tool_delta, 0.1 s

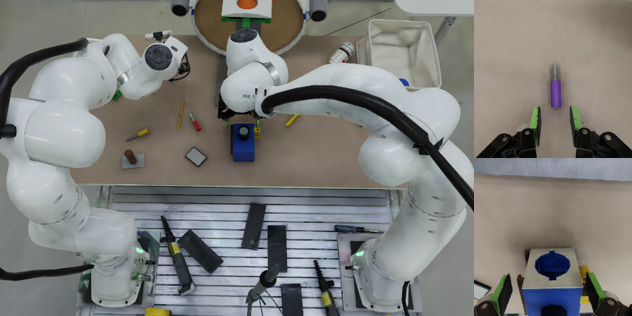R 2 1105 625, 0 98 -17, 100 0 0, 87. L -246 1111 825, -11 86 49, 97 -1 23, 38. Camera 1165, -1 91 42, 100 1 0

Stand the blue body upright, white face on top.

R501499506500500500501 L500500500500500500499
